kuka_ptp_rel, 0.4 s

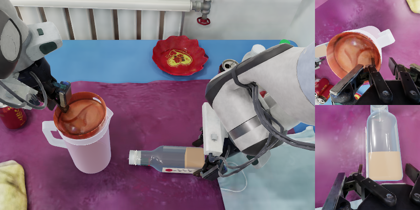R joints 6 14 6 -148 72 151 38, 404 -155 30, 3 52 -85, 100 -7 0, 88. L joints -8 -9 -1 -141 -19 133 25, 457 189 214, 0 -23 -97, 36 91 -22, 35. Camera 4 -3 849, 58 -5 -81, -3 -100 4

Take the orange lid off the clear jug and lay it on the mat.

R: PTP_REL {A1 0.00, A2 0.00, A3 0.00, A4 0.00, A5 -0.45, A6 0.00, A7 0.22}
L: PTP_REL {A1 -0.14, A2 -2.55, A3 -0.26, A4 -1.40, A5 0.22, A6 -1.02, A7 -0.80}
L: GRIP(35.6)
